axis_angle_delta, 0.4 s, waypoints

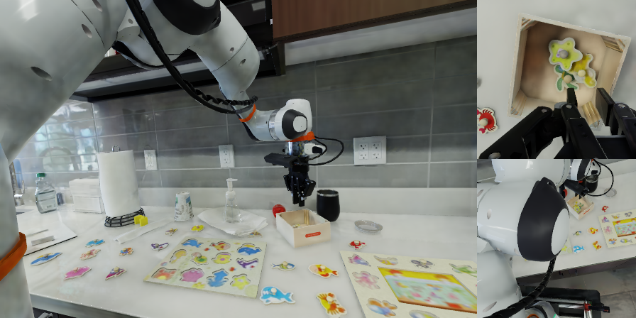R 669 -185 113, 2 3 -100, 62 79 3, 23. Camera -8 -313 352, 88 46 -11, 46 -89 -7

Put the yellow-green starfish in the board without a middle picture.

position: -3.5 0.6 -3.0; rotation: 0.10 -0.09 -0.99 14.9; gripper: 2.3
